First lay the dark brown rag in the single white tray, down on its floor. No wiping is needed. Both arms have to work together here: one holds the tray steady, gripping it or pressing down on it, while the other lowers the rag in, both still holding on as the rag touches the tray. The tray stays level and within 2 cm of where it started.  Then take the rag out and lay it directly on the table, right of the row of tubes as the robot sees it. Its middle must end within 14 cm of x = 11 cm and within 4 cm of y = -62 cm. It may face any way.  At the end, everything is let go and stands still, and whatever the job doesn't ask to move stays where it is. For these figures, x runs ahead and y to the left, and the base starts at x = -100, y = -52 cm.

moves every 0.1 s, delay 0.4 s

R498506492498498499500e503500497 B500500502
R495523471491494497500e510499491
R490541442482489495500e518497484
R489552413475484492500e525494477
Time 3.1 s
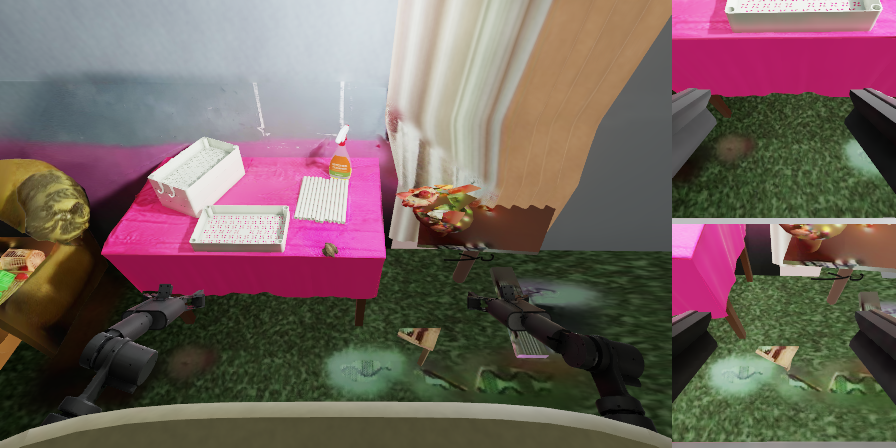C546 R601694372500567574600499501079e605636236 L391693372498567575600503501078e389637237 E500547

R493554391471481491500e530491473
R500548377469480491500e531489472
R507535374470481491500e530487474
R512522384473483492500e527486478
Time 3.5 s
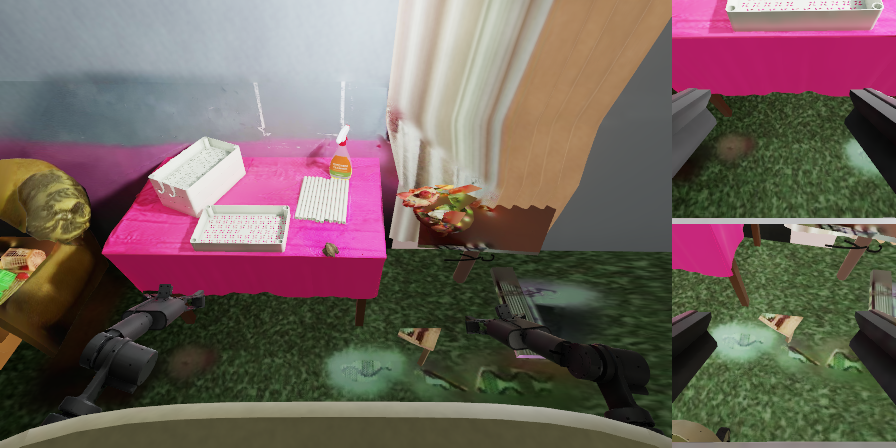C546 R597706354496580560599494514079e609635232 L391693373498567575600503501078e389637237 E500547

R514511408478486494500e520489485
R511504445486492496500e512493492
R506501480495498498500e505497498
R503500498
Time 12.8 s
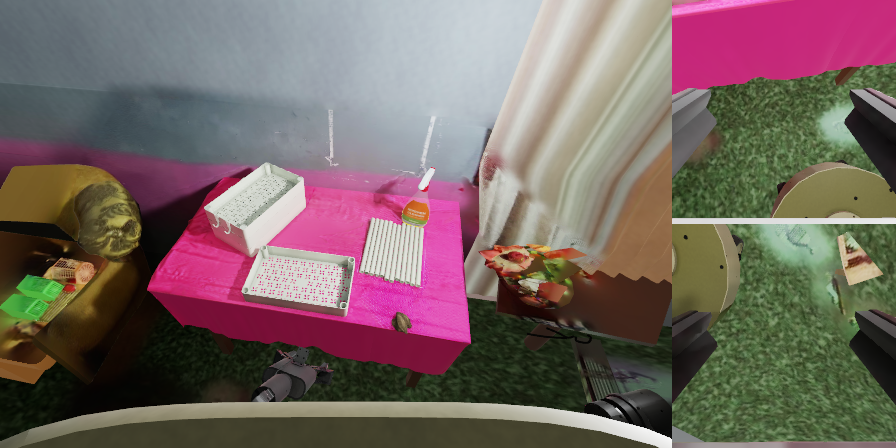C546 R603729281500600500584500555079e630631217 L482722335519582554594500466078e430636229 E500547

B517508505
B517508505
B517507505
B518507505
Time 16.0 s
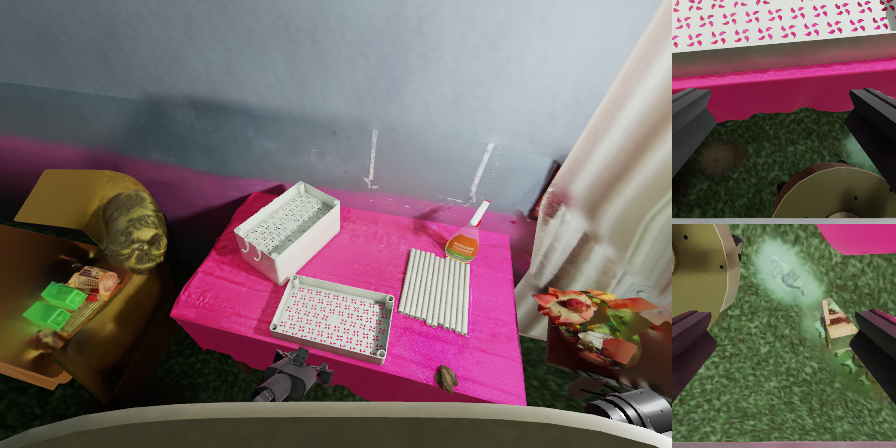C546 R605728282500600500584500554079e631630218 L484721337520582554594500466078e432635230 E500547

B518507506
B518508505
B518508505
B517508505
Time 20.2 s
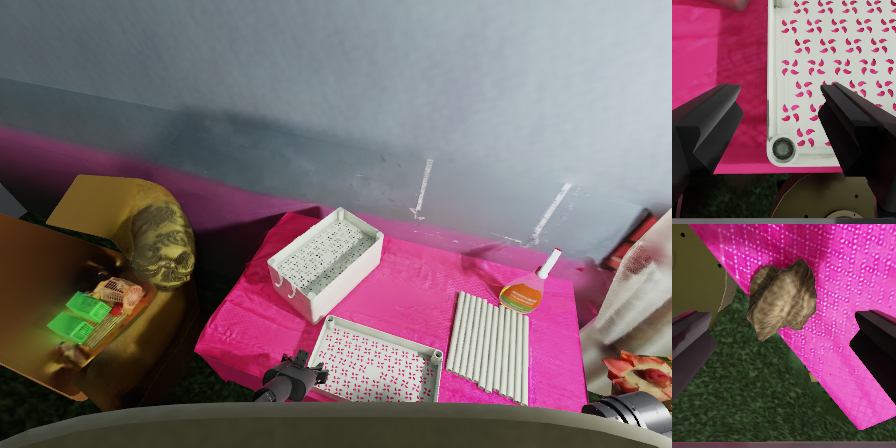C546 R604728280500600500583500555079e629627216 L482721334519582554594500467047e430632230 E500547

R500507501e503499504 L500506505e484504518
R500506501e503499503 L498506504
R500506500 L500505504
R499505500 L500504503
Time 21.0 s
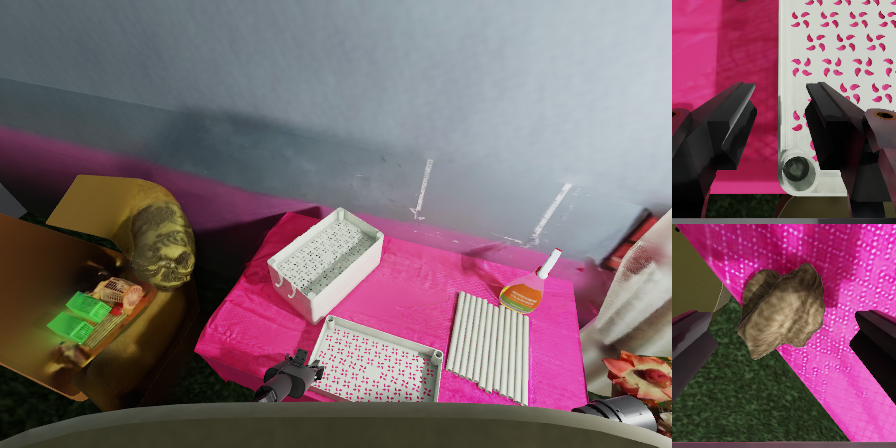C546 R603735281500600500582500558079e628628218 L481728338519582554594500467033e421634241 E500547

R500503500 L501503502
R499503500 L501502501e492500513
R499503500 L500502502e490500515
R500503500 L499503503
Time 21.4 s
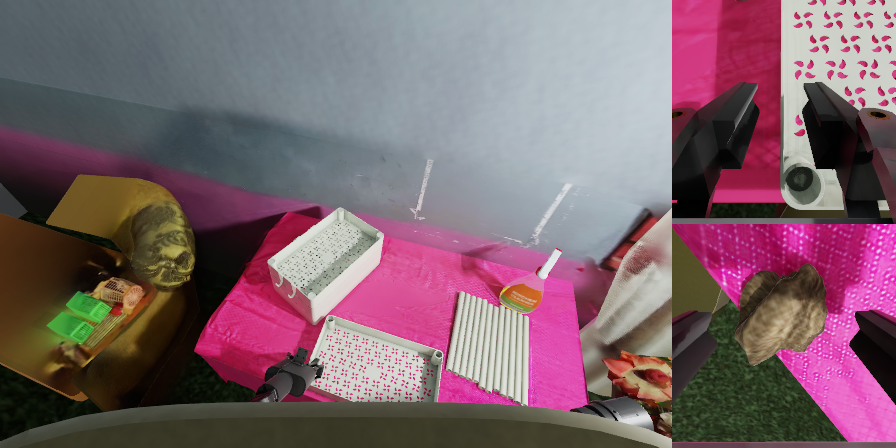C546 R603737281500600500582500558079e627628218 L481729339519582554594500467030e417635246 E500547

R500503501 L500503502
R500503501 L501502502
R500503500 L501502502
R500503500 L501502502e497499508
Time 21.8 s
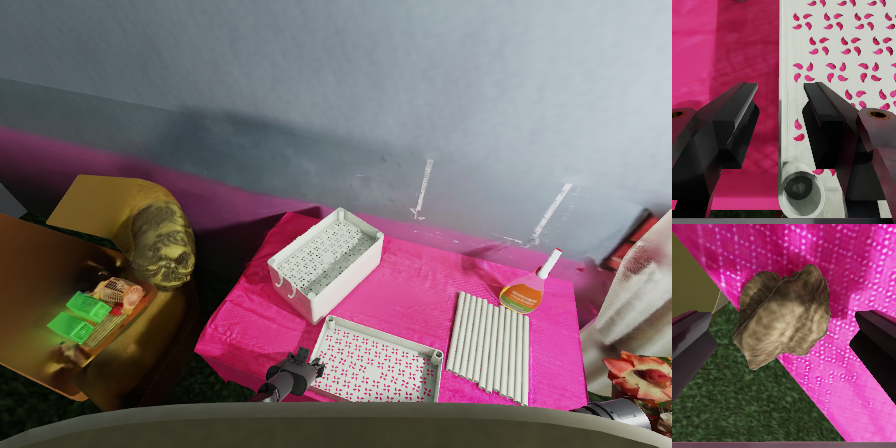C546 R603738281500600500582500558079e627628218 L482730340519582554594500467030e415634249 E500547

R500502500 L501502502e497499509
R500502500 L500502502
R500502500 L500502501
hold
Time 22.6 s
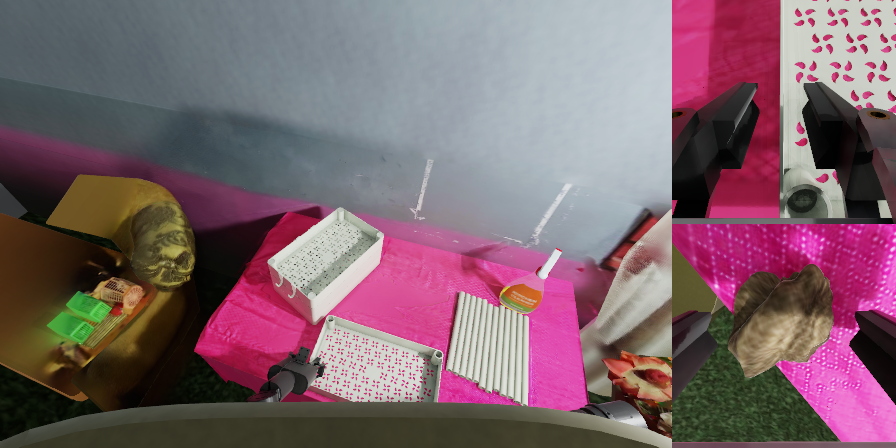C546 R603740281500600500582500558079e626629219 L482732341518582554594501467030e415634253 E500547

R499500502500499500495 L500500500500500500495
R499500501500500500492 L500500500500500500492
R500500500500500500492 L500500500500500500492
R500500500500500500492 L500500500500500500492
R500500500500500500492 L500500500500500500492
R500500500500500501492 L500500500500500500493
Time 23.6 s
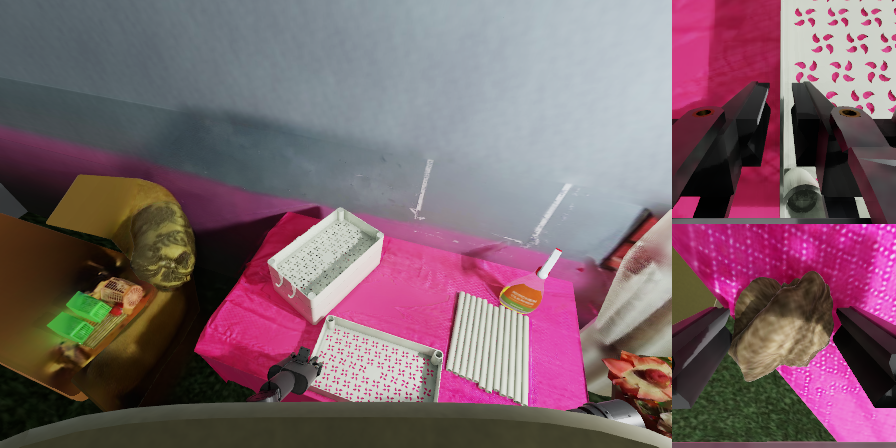C546 R603740281500600500581500559062e626629219 L482732341519582554594500467012e415634253 E500547

R500500500500500500492
R500500500500500500495
R500494500500500500495
R500488500500500500506 L500501500500500501506
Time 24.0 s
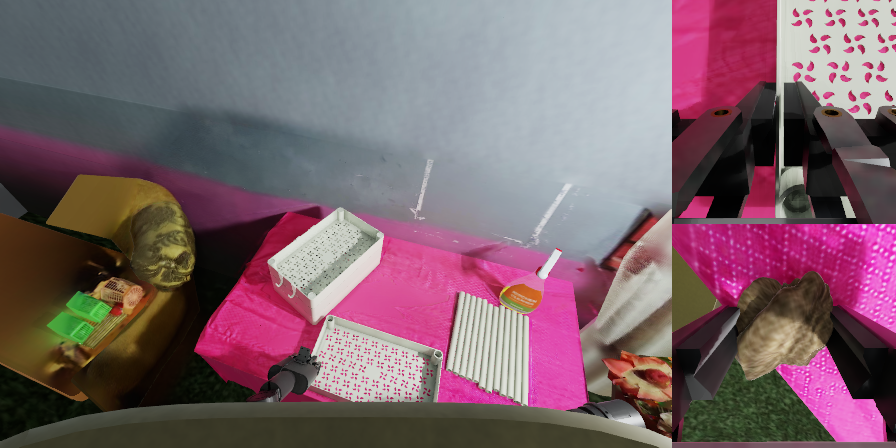C546 R603740281500600500581500559051e626629219 L482732341519582554594500467004e415634253 E500547

R500486500
R501487499
R500487499
R500487500
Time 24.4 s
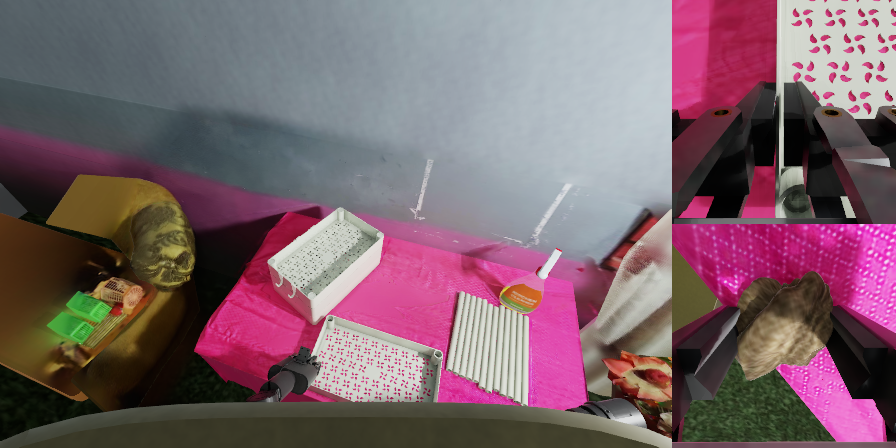C546 R602738282500600501581500559051e626629219 L482732341519582554594500467004e415634253 E500547

R500487500
R500487500
R501487500
R501487500
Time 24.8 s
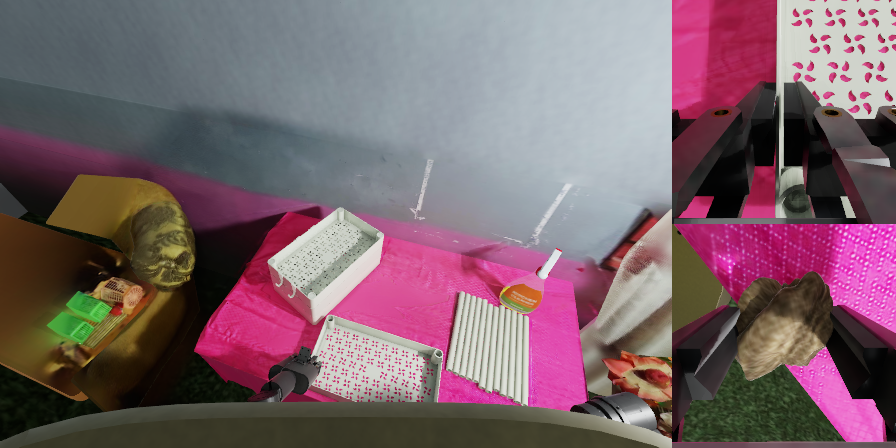C546 R602732282500600501581500559051e628628219 L482732341519582554594500467004e416634253 E500547

R500486499
R500487499e511495503
R500494500e509497503
hold
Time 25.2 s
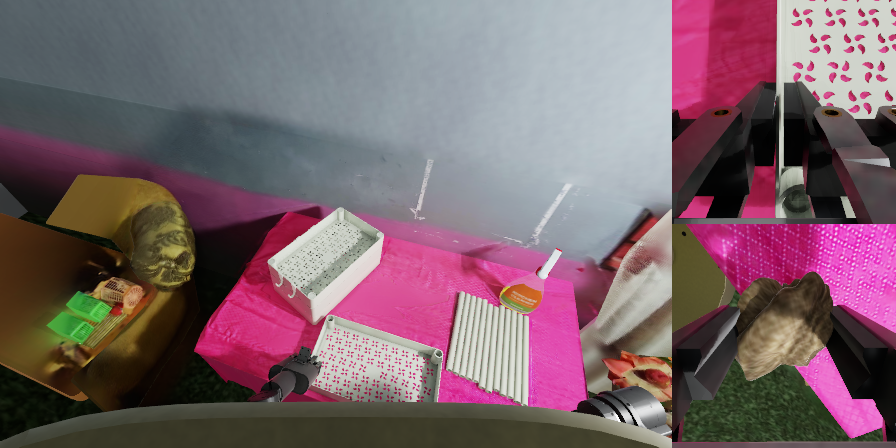C546 R603727282500600501581500559051e631627218 L482732341518582554594500467004e416634253 E500547

hold
hold
R496502504500501500500e495503503
R482505514499504501500e482511515
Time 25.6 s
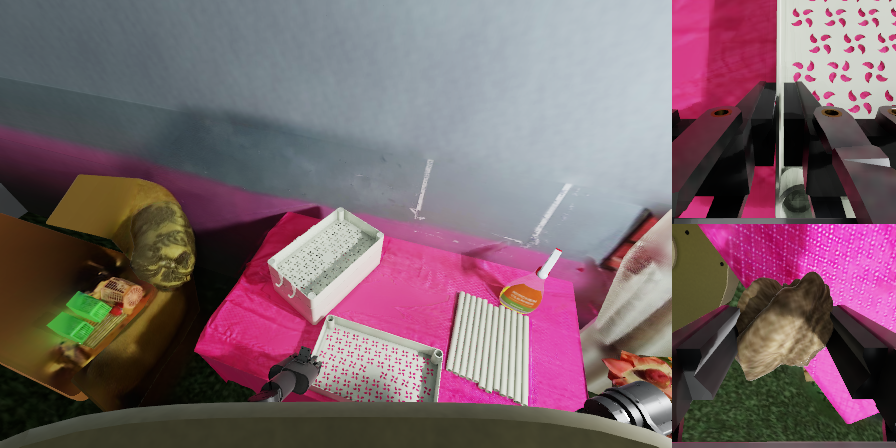C546 R603723281500600500581500559051e633626219 L482732341518582554594500467004e416634253 E500547

R463507528499505502500e466518530
R444505542499504502500e452520544
R428497551498503502500e441516557
R419485556500500502500e437508563
R419475555502497500500e439497561
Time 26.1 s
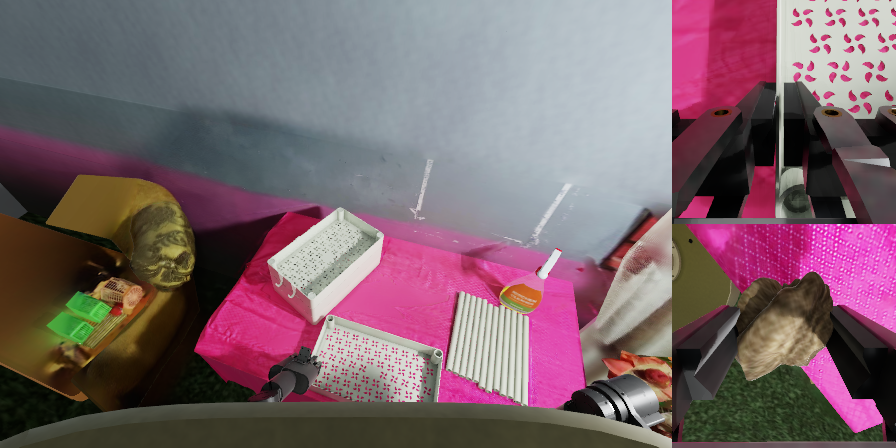C546 R597725286499600499583501556051e627628224 L482732341518582554594501467004e416634253 E500547

R429469549502495498500e445489555
R446469539503494498500e456486543
R468479524502496499500e474490524
R488492508e490495510
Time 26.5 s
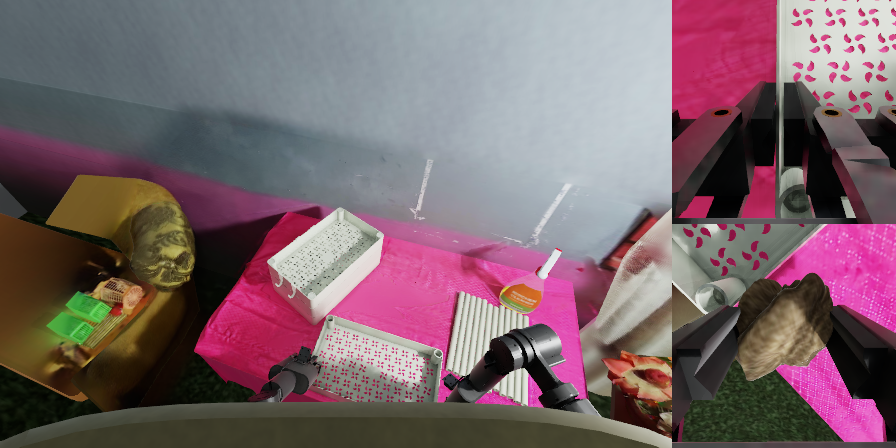C546 R567722306497600498584504553051e604633246 L482732341518582554594501467004e416634253 E500547

R498498502
hold
hold
hold
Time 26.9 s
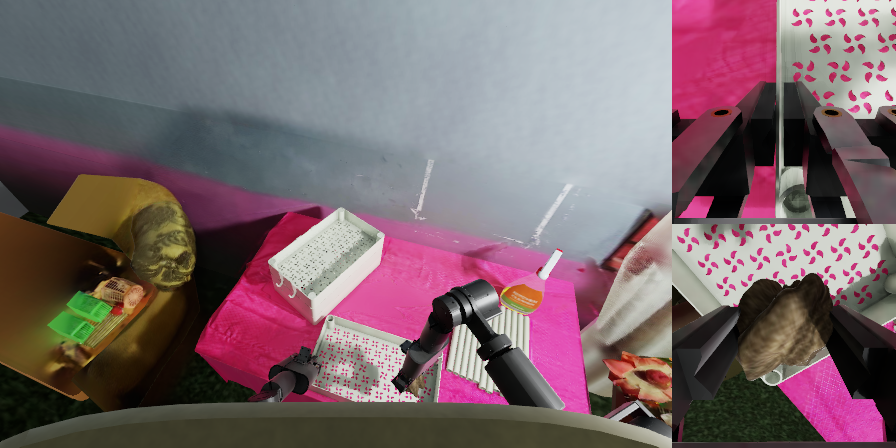C546 R547712320499600501581500559051e588629262 L482732341518582554594500467004e416634253 E500547

R500506500
R501512500
R501513500
R501511500
R501511501
R501513501
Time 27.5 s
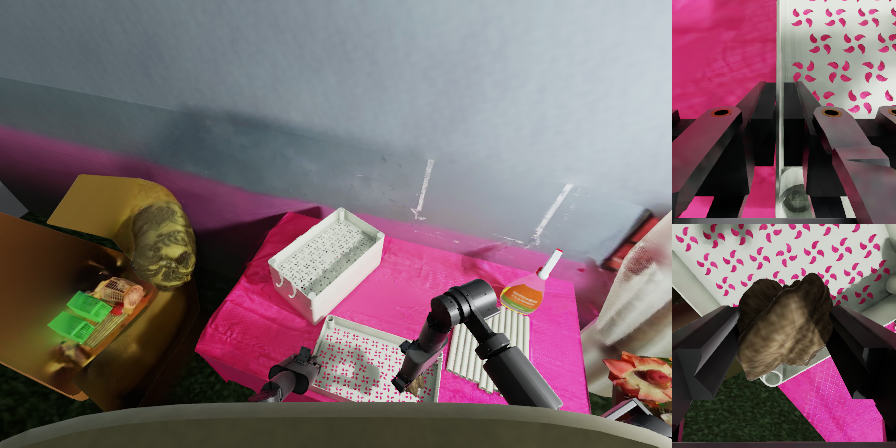C546 R547713320499600500581501559051e588629263 L482732341518582554594501467004e416634253 E500547

R501514500
R501511500
R501511501
R501513501
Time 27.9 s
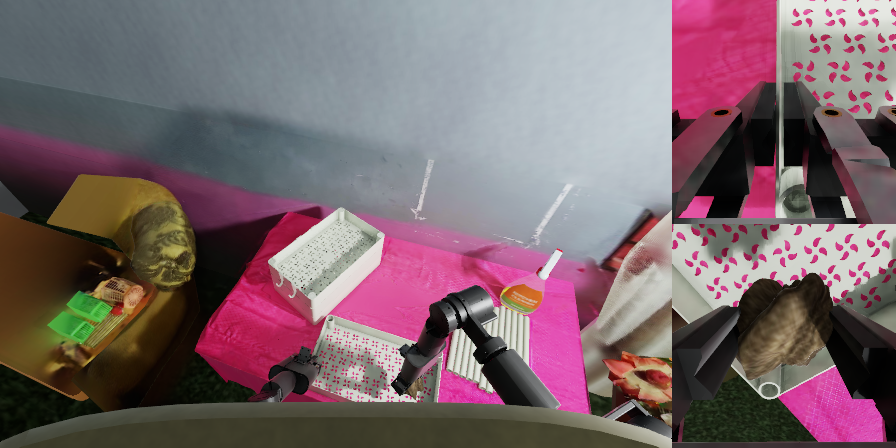C546 R548719320500600500581500559051e588629262 L482732341518582554594501467004e416634253 E500547

R501513501
R501511501
R501510500
R501509500
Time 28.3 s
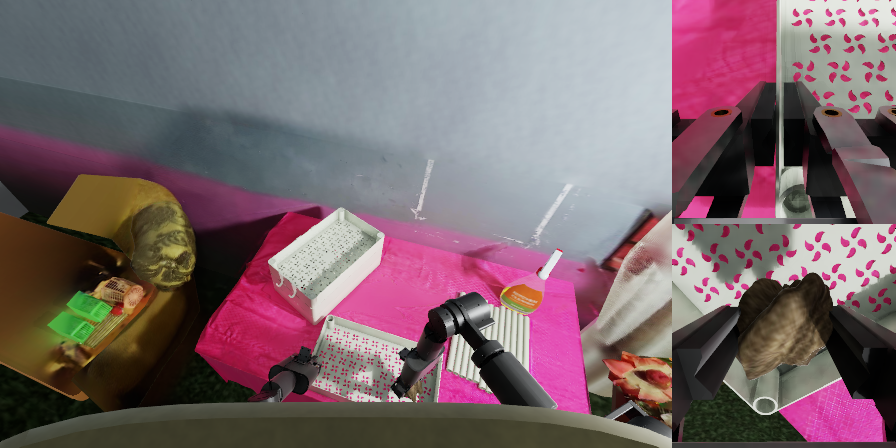C546 R549724320500600500581500559051e587629262 L482732341518582554594501467004e416634253 E500547

R501508501
R500508501
R500508501
R501507500
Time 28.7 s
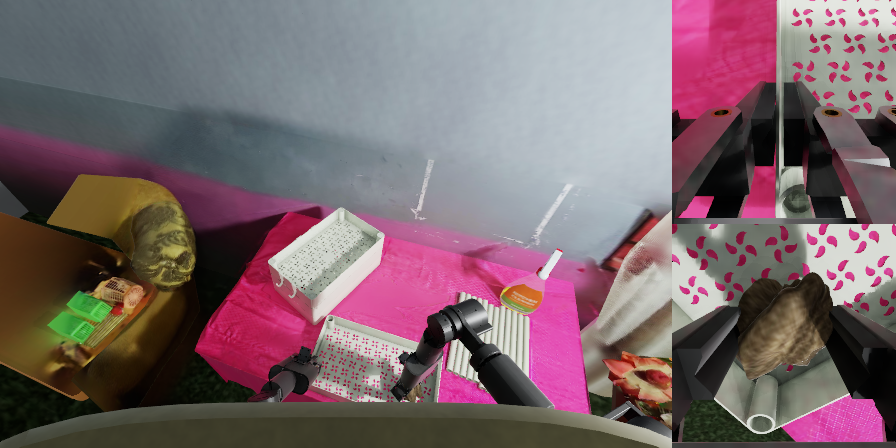C546 R549729320500600500581501559051e587629262 L482732341518582554594501467004e416634253 E500547

R500505500
R500505501
R500505501501500499500
R500504501
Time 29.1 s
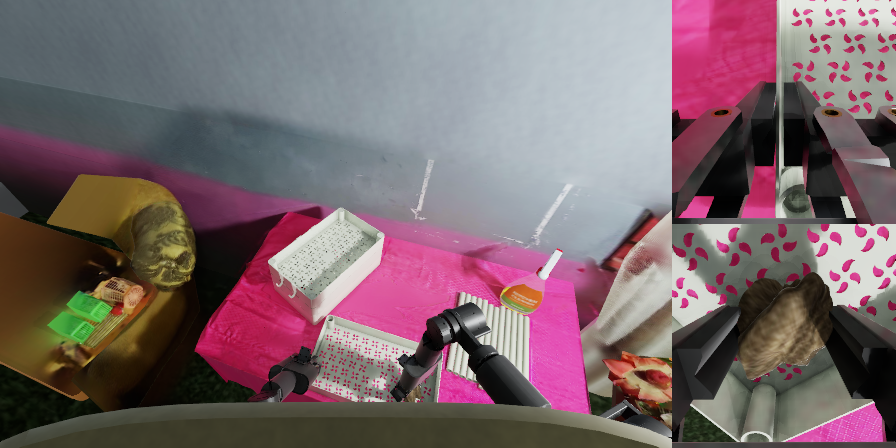C546 R549733320500600500581501559051e586629263 L482732341518582554594501467004e416634253 E500547

R500503500
R500503500
R500503500
R501503501
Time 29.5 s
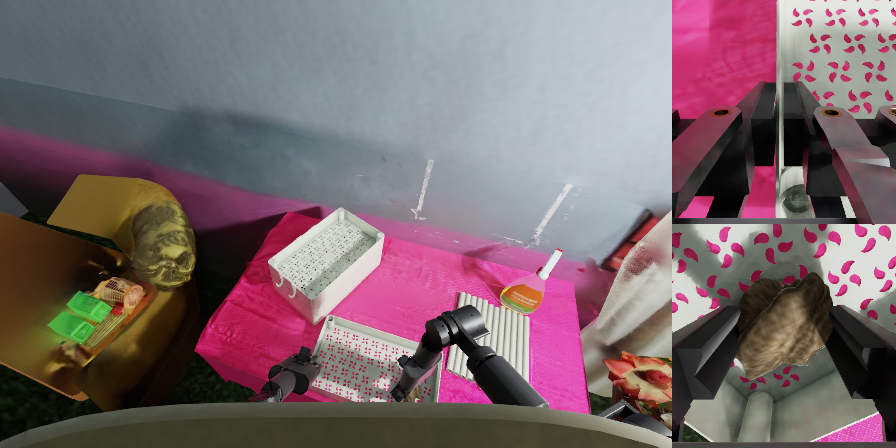C546 R550735321500600500581500559051e586629263 L482732341518582554594501467004e416634253 E500547

R501503501
R500503500
R500503500
R500503501
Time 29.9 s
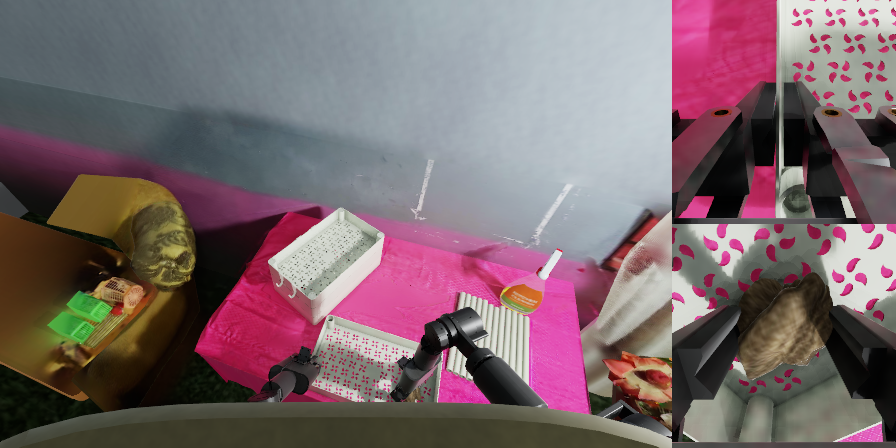C546 R550737320500600500581499559051e585629263 L482732341518582554594501467004e416634253 E500547

R500503501
R500502500
R500502500
R500503500
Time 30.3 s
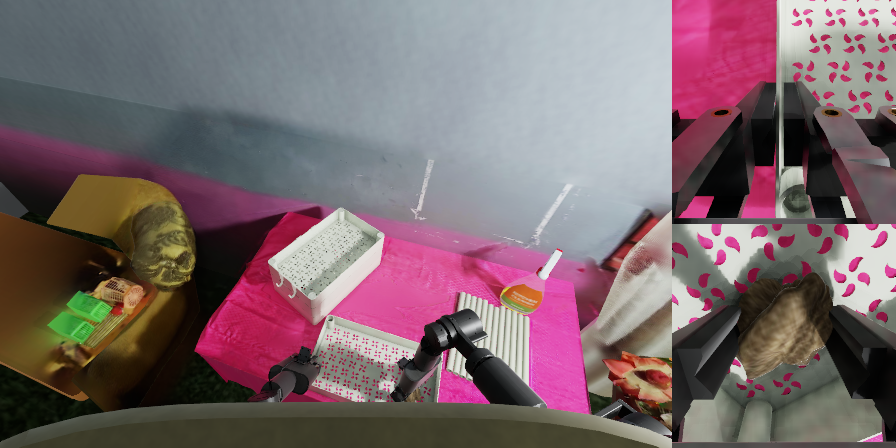C546 R550738320501600500581499559051e585629263 L482732341518582554594501467004e416634253 E500547

R500502500
hold
hold
hold
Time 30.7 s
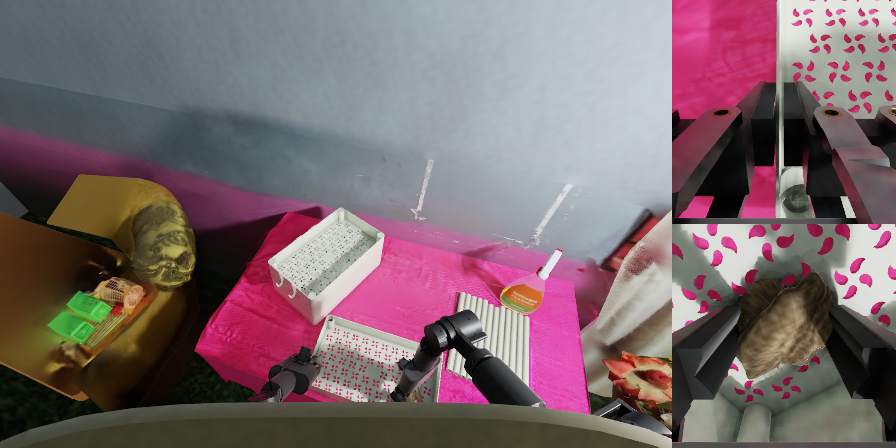C546 R550739320500600500581499559051e585628264 L482732341518582554594501467004e416634253 E500547

hold
R500500500500500500527 L500500500500500500538
R500500500500500500527 L500500500500500500538
R500500500500500500520 L500499500500500499529
R500500500500500500505 L500499500500500499510
hold
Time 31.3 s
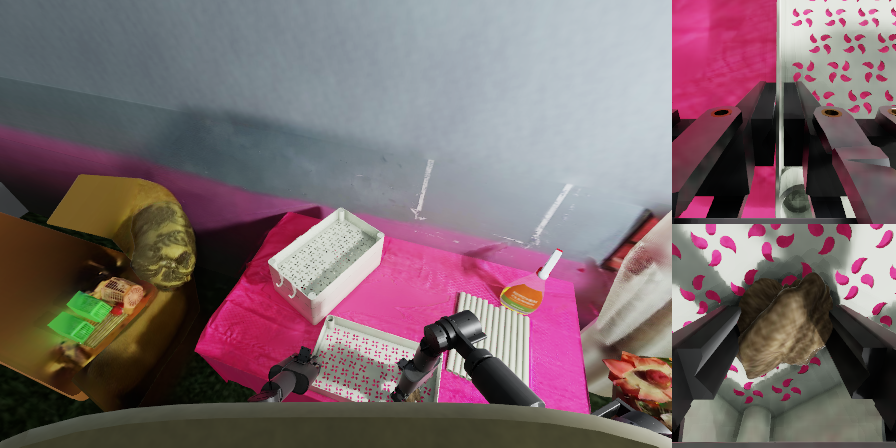C546 R550739320500600500581499559054e585628264 L482732341518582554594501467009e416634253 E500547

hold
hold
R500496500 L500494500
R500493500 L500488500
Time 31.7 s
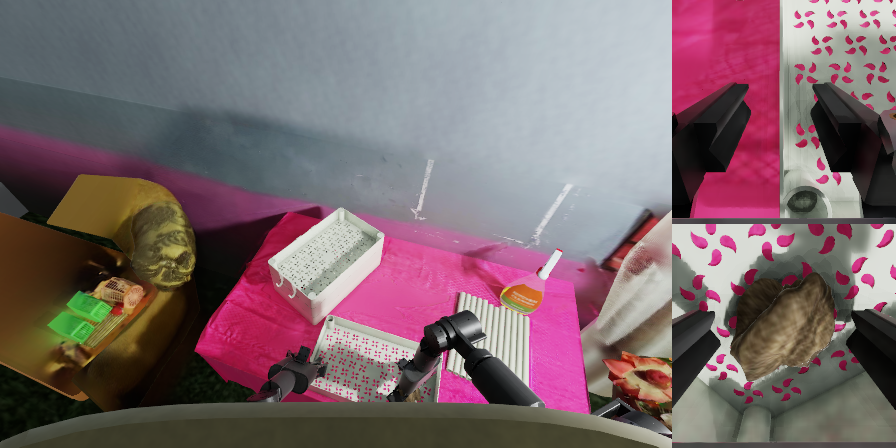C546 R550739320500600500581499559076e585628264 L482732341518582554594501467041e415634253 E500547

R500492500 L500487499
R500492500 L500487499
R500495500 L500492500
R500495500 L500492499
R500493499 L500488500
R500492499 L500487500
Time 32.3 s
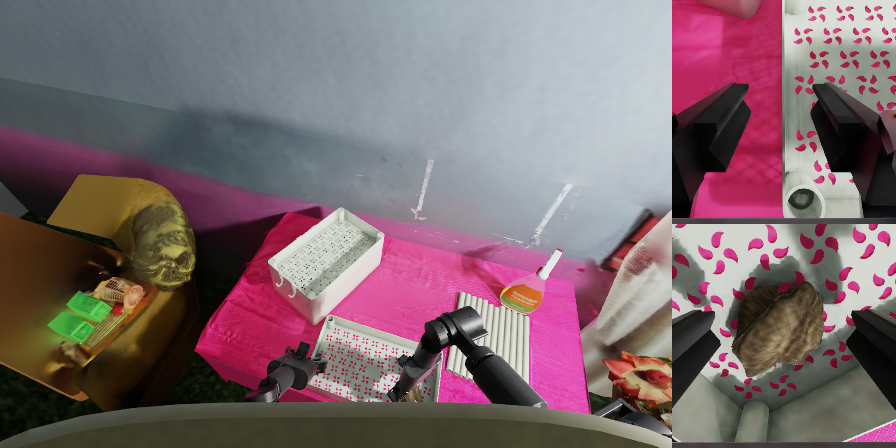C546 R550736322500600501581499559076e585629264 L482726342519582555594501467041e414634252 E500547

R501492500 L500486499
R501495500 L500491499
L500498500
hold
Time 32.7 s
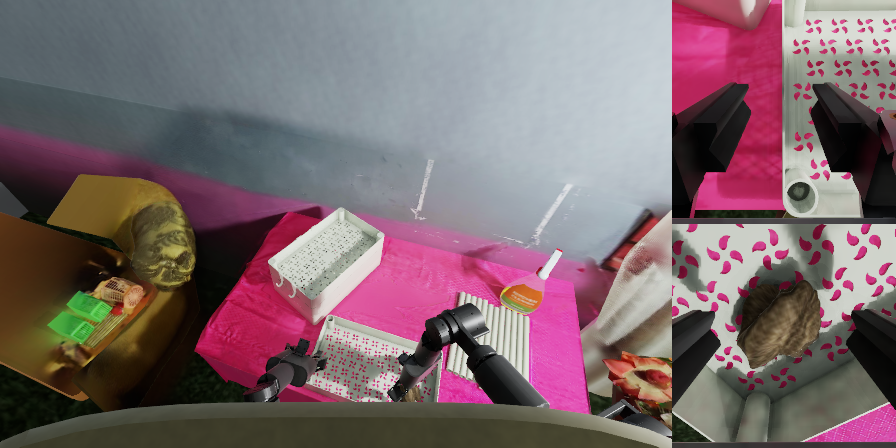C546 R550733322500600501581499559076e586629263 L482722342519582555594501467041e413634251 E500547

hold
hold
R500503499
R500506498
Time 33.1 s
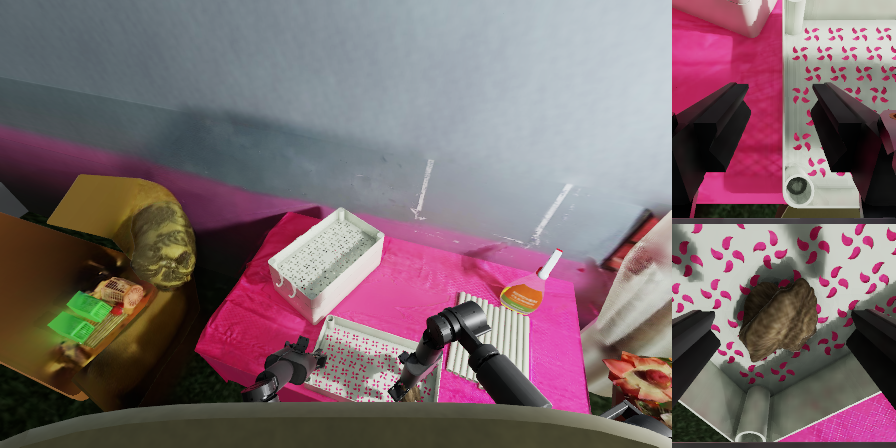C546 R550732322500600501581499559076e586629263 L482719342519582555594501467041e412635251 E500547

R500506498
R500505499
R500505499
R500505499
R500504499
R500503499
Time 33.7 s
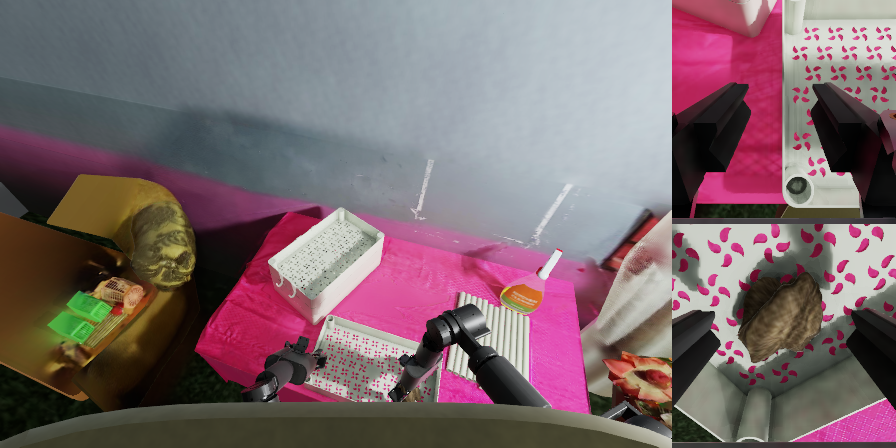C546 R550734321500600501581499559076e586629262 L482719342519582555594501467041e412635251 E500547

R500503499
R500503499
R500503499
R500503499
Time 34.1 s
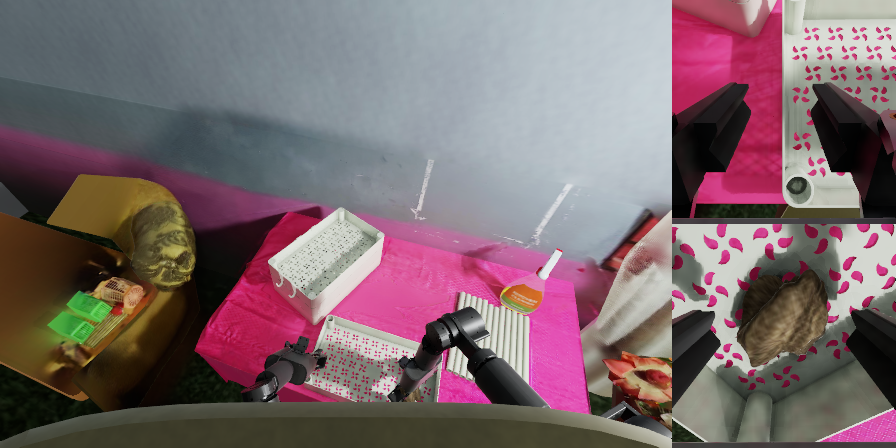C546 R550736320500600501581499559076e586629262 L482719342519582555594501467041e412635251 E500547

R500503499
R500503500
R500503499
R500503499
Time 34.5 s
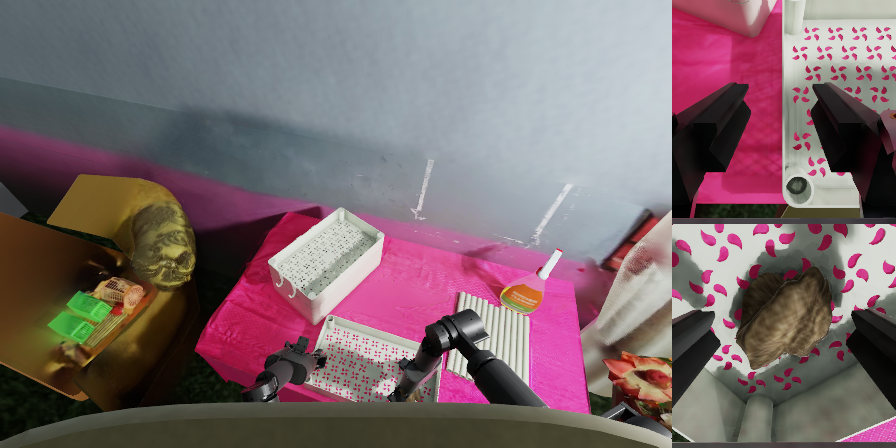C546 R550737320500600501581499559076e586629262 L482719342519582555594501467041e412635251 E500547

R500502500
R500502500500500500495
R499502500500500500495
R499501500500500500495
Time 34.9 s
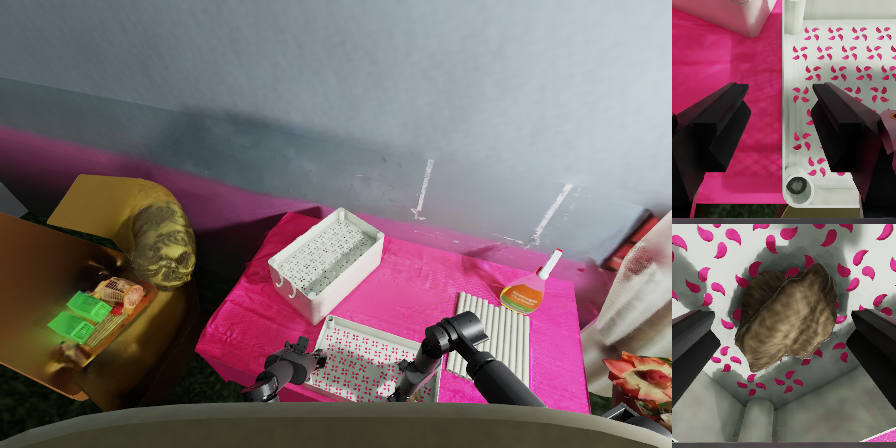C546 R550738319500600501581499559076e586629262 L482719342519582555594501467041e412635251 E500547

R500500500500500500492
R500500500500500500492
R500500501500500501492
R500500500500500500492
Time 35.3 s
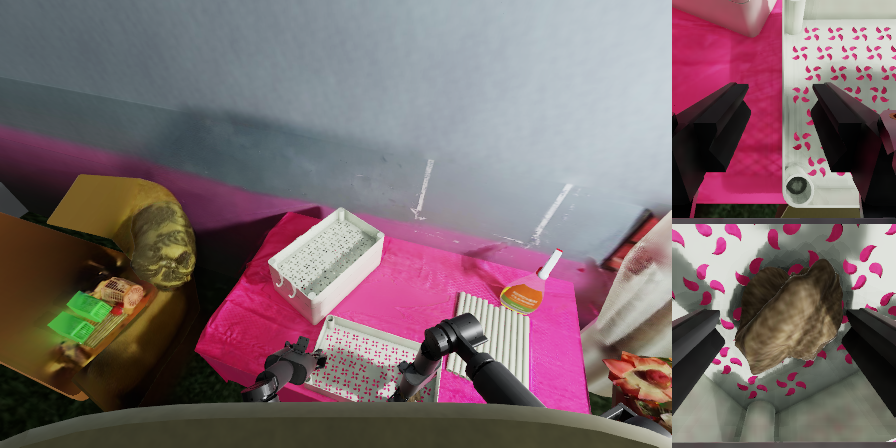C546 R550739319501600500581499559072e585629262 L482719342519582555594501467041e412635251 E500547

R500500500500500500492
R500500500500500500492
R500500500500500500492
R500500500500500500492
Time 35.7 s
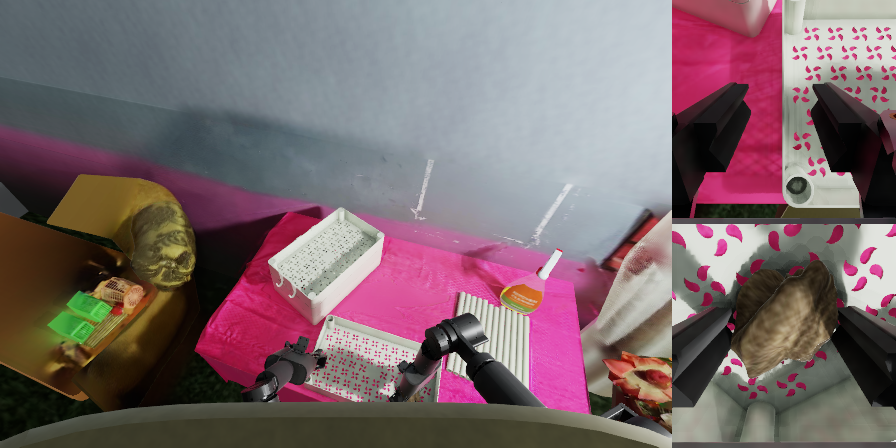C546 R550739319500600501581500558061e585629262 L482719342519582555594501467041e412635251 E500547

R500500500500500500492
R500500500500500500492
R500500500500500500495
R500494500500500500495
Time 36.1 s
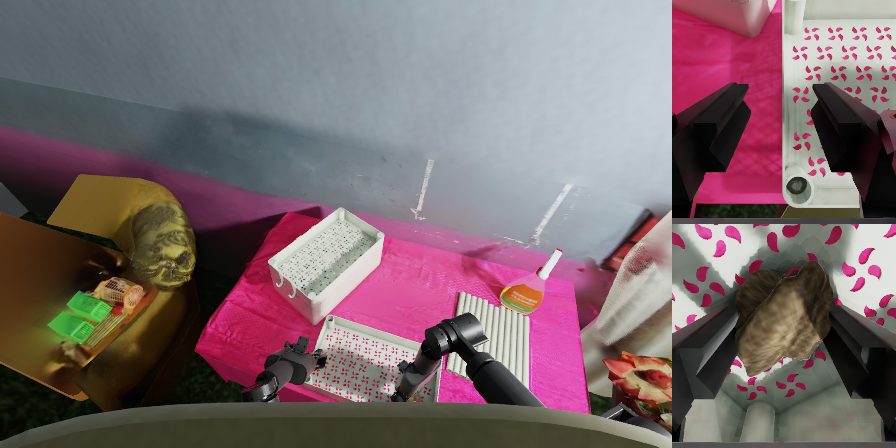C546 R550739319500600501581499558050e585629262 L482719342519582555594501467041e412635251 E500547

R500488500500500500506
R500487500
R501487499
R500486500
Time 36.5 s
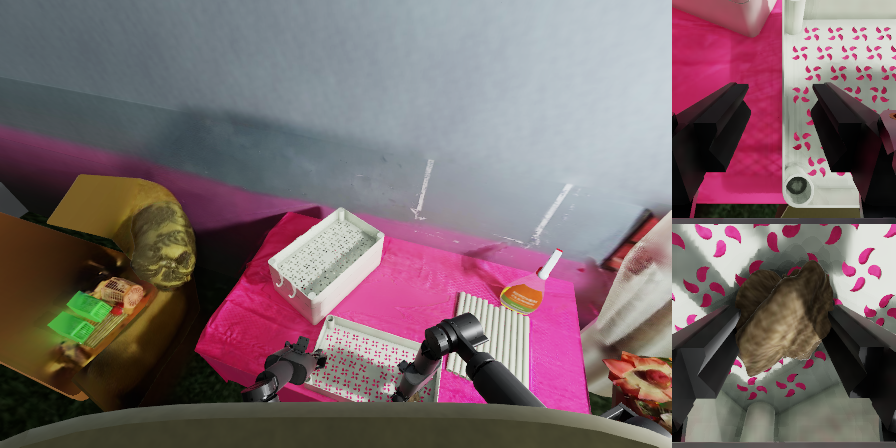C546 R550739319500600501581499558049e586629262 L482719342519582555594501467041e412635251 E500547

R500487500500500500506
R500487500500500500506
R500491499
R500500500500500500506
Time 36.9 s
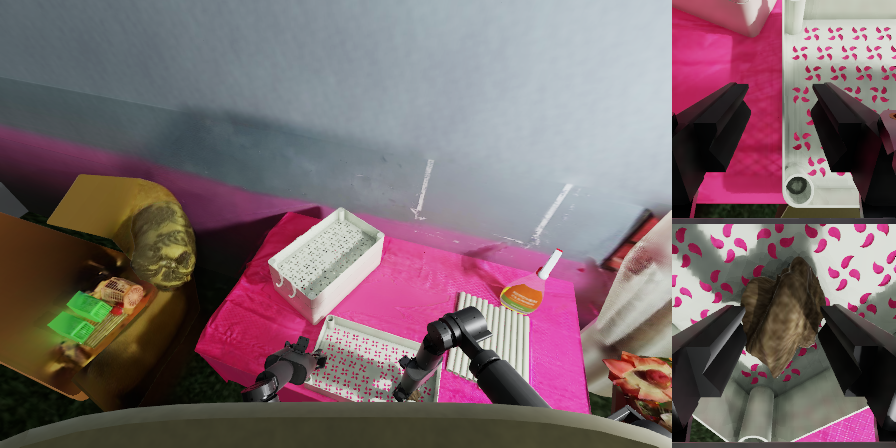C546 R550733320500600501581499559045e587630261 L482719342519582555594501467041e412635251 E500547

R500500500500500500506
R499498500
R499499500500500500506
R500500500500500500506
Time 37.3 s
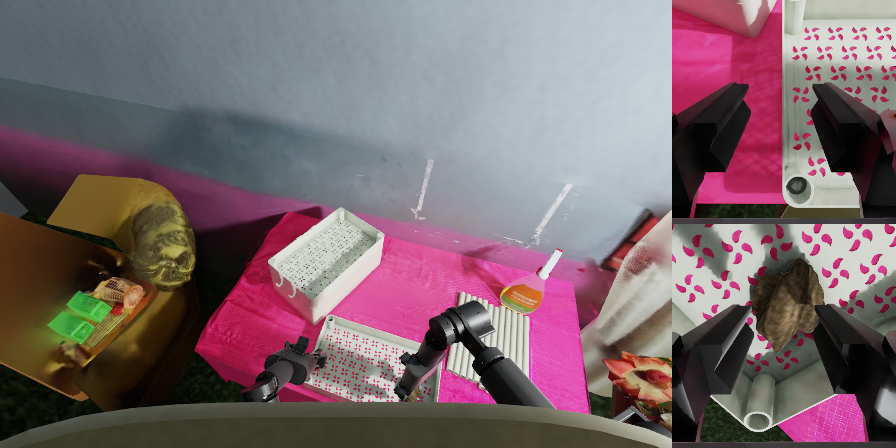C546 R550729320500600501581499559040e588630260 L482719342519582555594501467041e412635251 E500547

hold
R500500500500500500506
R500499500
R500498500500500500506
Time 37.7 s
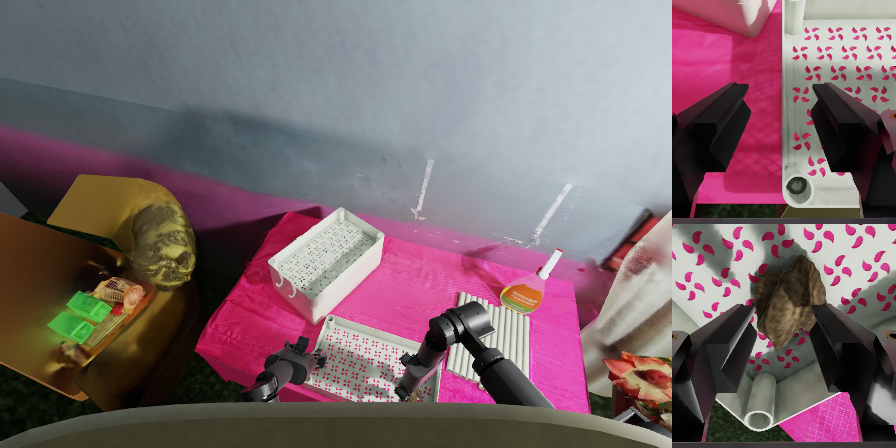C546 R550729319500600501581499559034e588630260 L482719342519582555594501467041e412635251 E500547

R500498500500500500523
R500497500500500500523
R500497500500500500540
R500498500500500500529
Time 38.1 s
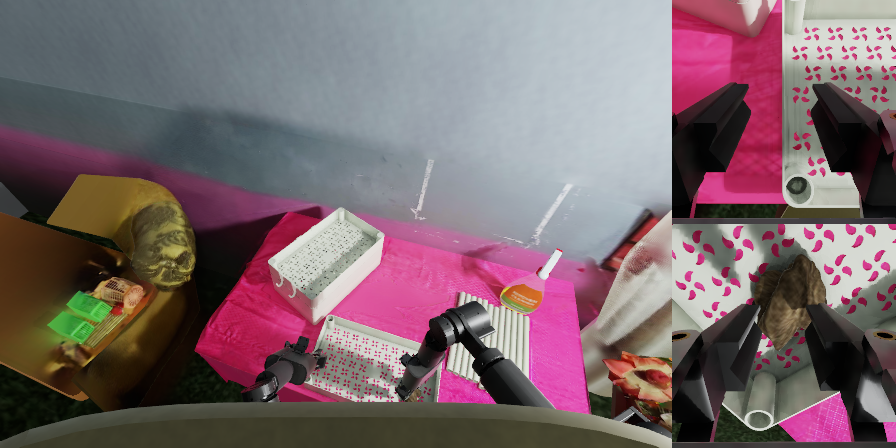C546 R550728319500600501581499559029e588630260 L482719342519582555594501467041e412635251 E500547

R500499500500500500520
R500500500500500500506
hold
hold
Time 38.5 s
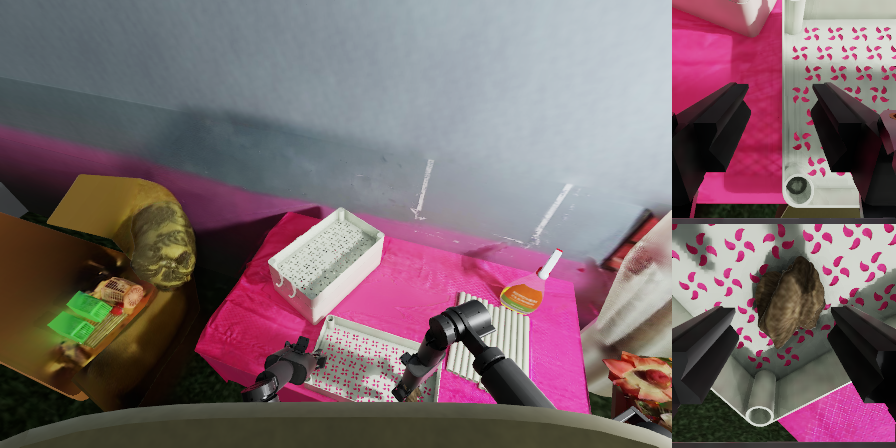C546 R550727319500600501581499559065e588630260 L482719342519582555594501467041e412635251 E500547

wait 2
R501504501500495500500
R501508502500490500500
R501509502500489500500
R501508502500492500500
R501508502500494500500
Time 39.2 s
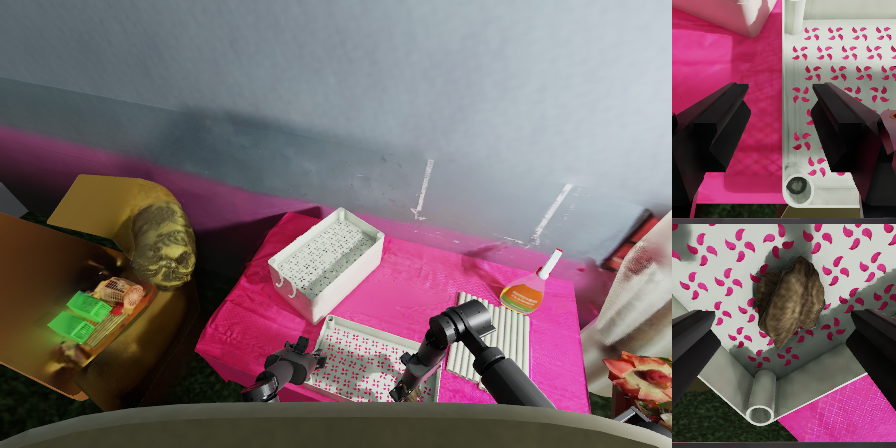C546 R550728319500600501580499560076e588630261 L482719342519582555594501467041e412635251 E500547

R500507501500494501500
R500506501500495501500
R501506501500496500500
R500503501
